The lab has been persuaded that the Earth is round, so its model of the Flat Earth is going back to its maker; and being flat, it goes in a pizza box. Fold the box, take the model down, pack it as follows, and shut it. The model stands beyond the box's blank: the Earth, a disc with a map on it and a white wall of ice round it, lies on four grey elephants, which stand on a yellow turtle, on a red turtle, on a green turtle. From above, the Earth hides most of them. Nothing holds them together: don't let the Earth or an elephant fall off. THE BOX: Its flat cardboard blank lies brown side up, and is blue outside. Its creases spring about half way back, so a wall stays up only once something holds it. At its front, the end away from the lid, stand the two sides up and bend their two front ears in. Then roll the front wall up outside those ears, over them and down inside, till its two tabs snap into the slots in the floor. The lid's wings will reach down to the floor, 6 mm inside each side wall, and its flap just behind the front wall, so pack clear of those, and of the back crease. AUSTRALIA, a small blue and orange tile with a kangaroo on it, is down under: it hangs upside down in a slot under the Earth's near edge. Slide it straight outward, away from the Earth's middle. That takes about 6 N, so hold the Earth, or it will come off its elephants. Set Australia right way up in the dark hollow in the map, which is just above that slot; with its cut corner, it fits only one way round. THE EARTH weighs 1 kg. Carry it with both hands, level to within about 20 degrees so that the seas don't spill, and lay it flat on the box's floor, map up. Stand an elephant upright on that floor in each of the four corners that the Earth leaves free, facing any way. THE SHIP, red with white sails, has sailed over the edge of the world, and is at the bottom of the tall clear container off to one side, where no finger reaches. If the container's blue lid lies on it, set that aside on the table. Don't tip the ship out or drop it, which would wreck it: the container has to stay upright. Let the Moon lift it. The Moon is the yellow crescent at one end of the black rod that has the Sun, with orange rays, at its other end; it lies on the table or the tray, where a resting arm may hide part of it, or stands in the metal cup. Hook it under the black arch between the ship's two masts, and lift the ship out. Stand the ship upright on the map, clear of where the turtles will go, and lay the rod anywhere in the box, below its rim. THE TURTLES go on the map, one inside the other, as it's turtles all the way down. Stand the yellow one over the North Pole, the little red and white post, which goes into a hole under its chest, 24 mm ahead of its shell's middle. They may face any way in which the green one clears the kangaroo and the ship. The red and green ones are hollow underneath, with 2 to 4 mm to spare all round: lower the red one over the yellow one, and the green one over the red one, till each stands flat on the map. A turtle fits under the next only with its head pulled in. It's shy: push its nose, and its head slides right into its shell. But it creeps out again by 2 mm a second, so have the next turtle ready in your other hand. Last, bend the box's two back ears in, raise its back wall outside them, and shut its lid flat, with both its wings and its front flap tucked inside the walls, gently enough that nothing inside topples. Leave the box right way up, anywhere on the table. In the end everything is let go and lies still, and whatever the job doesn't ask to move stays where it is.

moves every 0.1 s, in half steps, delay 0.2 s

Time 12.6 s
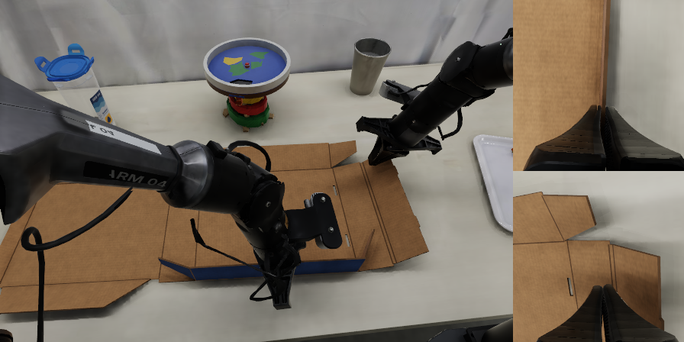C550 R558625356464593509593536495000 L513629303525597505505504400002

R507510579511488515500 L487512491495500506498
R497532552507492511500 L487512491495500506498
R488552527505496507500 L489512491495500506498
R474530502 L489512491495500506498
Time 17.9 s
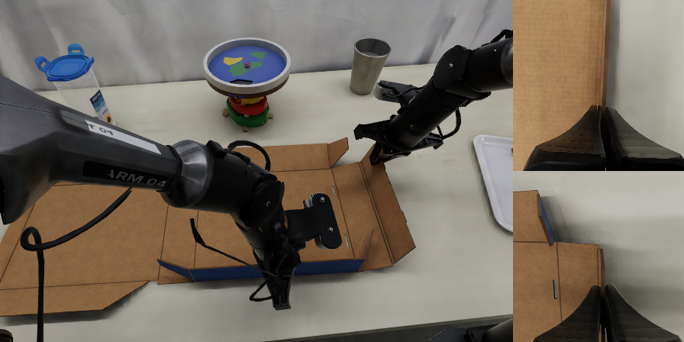C550 R558625355477596515597522505002 L513629302525597504506503400002

R485506485497504447500 L492512495
R487510485495504447498 L492512495
R489514483495504447498 L492512495
R491514483495504447498 L492512495
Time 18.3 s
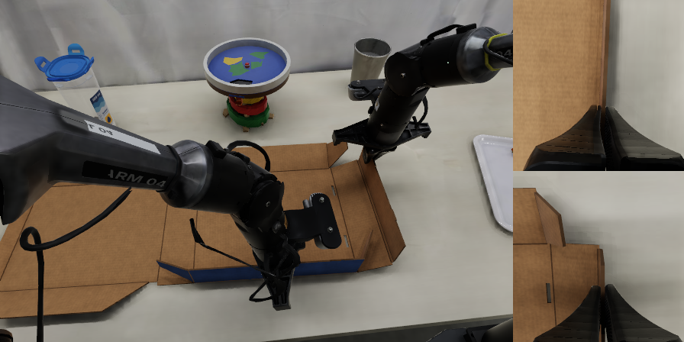C550 R554623354504599517600496506002 L513629302524597504506503400002

R491514483497506446498 L492512495
R491516483497506446498 L492512495
R493516483500504452498 L492512495
R493514483506500458498 L492512495
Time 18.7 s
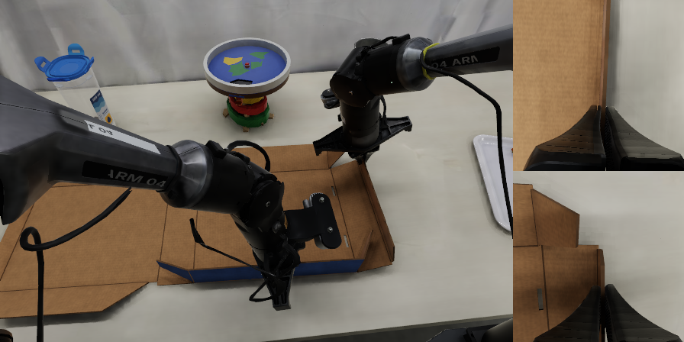C550 R551623354530594518595468505002 L513629302524597504506503400002

R491506483504500474498 L492512495
R487498485503498488498 L492512495
R487496485 L492512495
R487494485500498500498 L492512495
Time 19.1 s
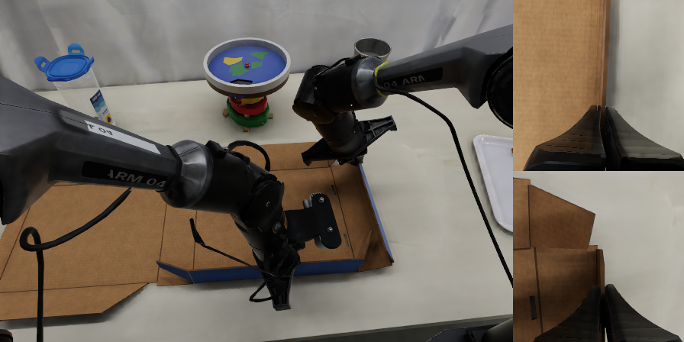C550 R550623354547586521587451504002 L512629302524597504507502400002

R489496485 L494512497
R493500485 L494512497
R491500487498498500518 L494512497
R489498489498498502518 L494512497
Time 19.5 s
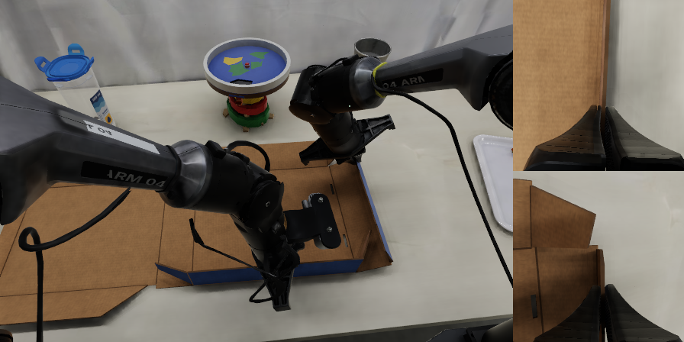C550 R549622353547585523587451504002 L512629302524597504508502400002

R487484489497500510516 L494512497
R489470493495502516505 L494512497
R491464493492504519505 L494512497
R493466493492504521500 L494510497
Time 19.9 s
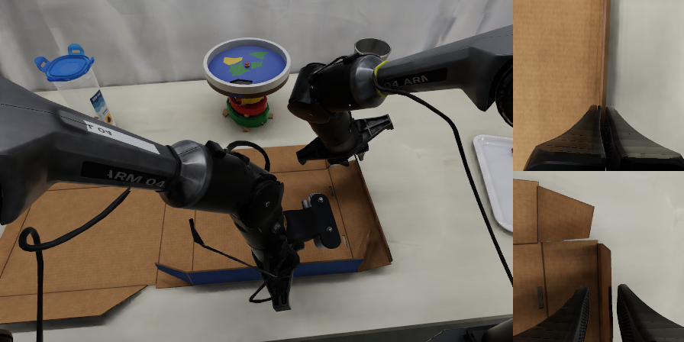C550 R546619352543587523589455504022 L512629302524597504508502400002

R497478494493502513500 L494512497
R497488494495500508500 L494512497
R503498514495510510515 L494512497
R507502533494524518515 L494512497
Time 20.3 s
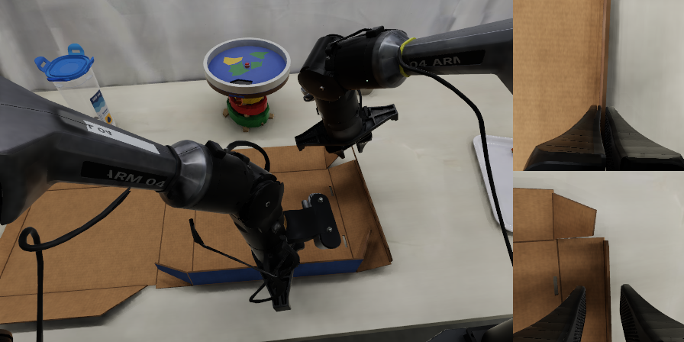C550 R544615352534591521593464504025 L512629302524597504508502400002

R512504547494532524522 L494512497
R512512549492534525516 L494512497
R510516549490534527523 L494512497
R508516549491532529515 L494512497
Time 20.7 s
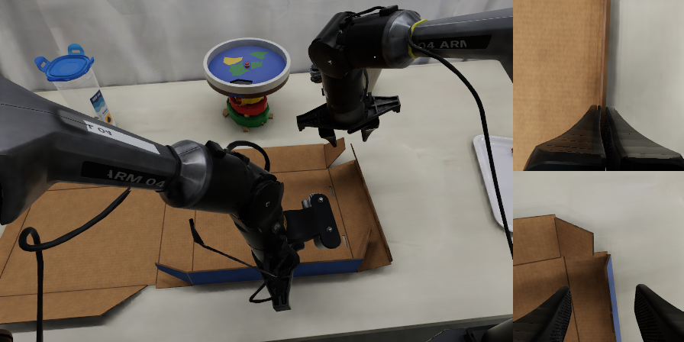C550 R545613360525595517597477490054 L512629302524597504508502400002

R508516549493532532522 L494512497
R508516549495530532515 L494512497
R504530541494528528517 L494512497
R501542532494522522510 L494510497
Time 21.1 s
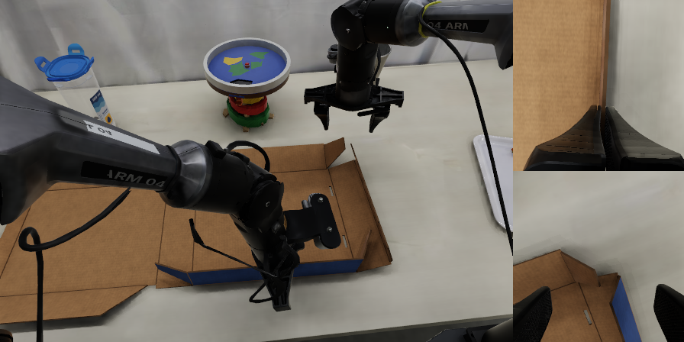C550 R546613368513599512596491473080 L512629302524597504508502400002

R498548522493518515506 L494512497
R499538514493512509500 L494512497
R497532506493508505500 L494512497
R500530504494506501500 L494512497
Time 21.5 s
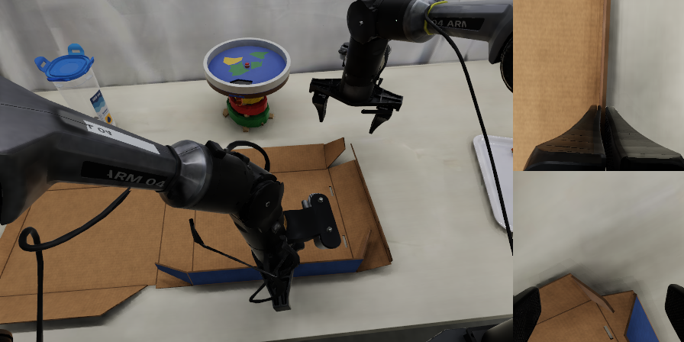C550 R547618373503600509593501462093 L512629302524597504508502400002

R500532502494506501500 L494510497
R500532500494506501500 L494510497
R502532500494506501500 L494512497
R502532500494506501500 L494512497
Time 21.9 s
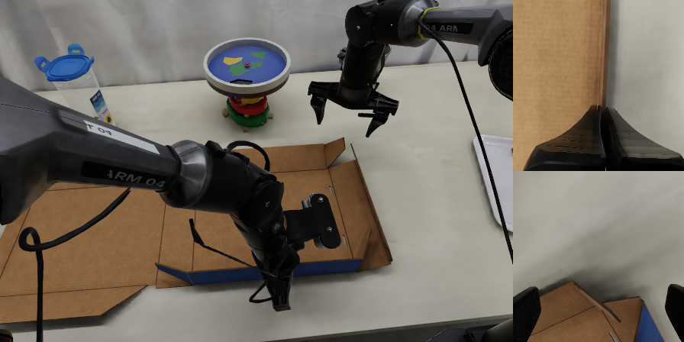C550 R546621374502600507592501460093 L512629302524597504508502400002

R502530500494506501500 L494512497
R500524500494504499500 L494512497
R500518498 L494512497
R500514496 L494512497
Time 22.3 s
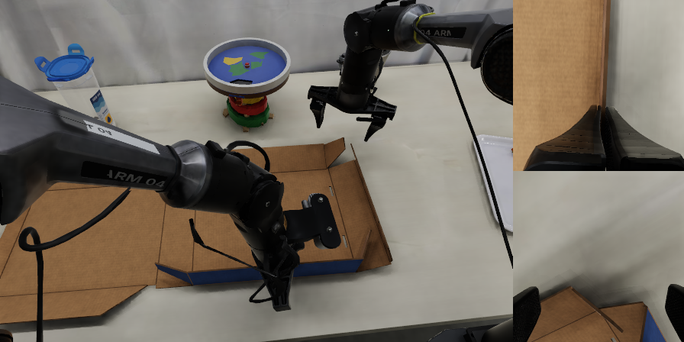C550 R546624374501600506591501458093 L512629302524597504508502400002

R503512494 L494512497
R503512494 L494512497
R503512494 L494512497
R502512496 L494512497
R502508496 L494512497
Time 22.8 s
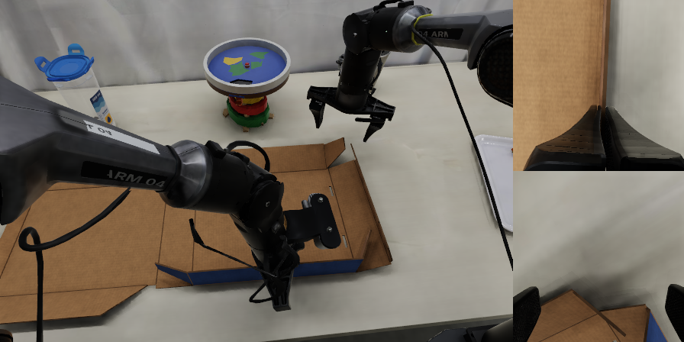C550 R546625375501600505590501457093 L512629302524597504508502400002

L494512497
L494510497
L494512497
L494512497
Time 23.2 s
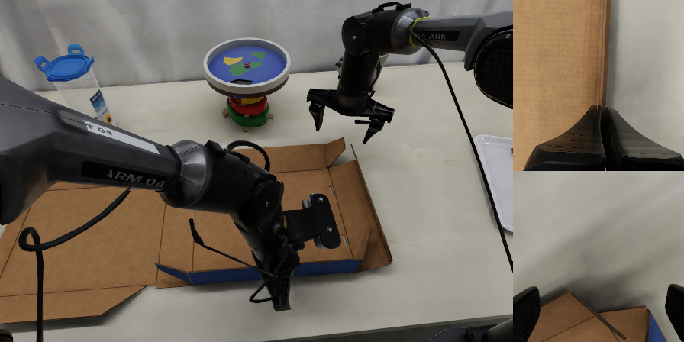C550 R546626374502600504590500457093 L512629302524597504508502400002

L494512497
R496516500 L494512497
R492534497498500502500 L494512497
R490550497496500502500 L494512497
R488562497494500501500 L494512497
R490558497 L494512497
R492552497496500500500 L494512497
R494532499 L494512497
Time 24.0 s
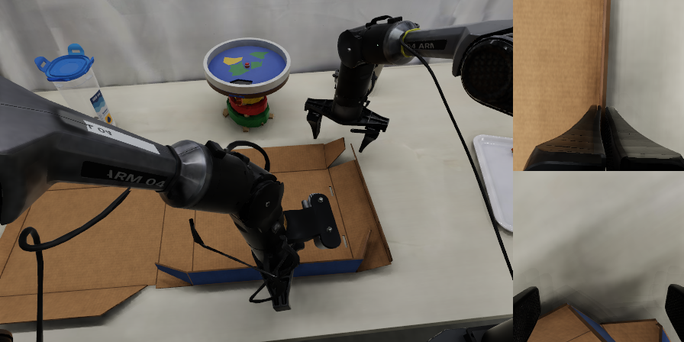C550 R546633374501600501590500456093 L512629302524597504508502400002

R496516500 L494512497
R497506494500496500496 L494512497
R497502490502490502500 L494512497
R495502484502486500500 L494510497
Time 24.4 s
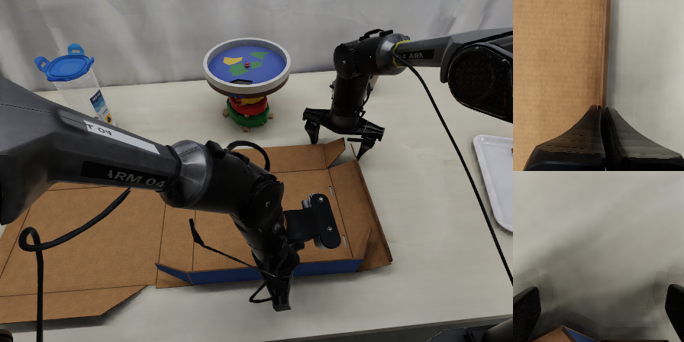C550 R545638374501600500590498456092 L512629302524597504508502400002

R496498482502482500500 L494512497
R495494486502484500500 L494512497
R495496486500488500500 L494512497
R496492480503490512500 L494512497
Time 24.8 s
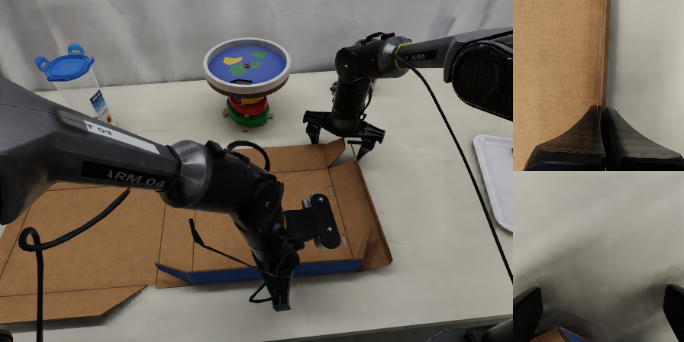C550 R545639373500600502591500459090 L512629302524597504508502400002

R497488472508490525500 L494512497
R497486464513486533506 L494512497
R498486460515484535506 L494512497
R500488458513486529506 L494512497
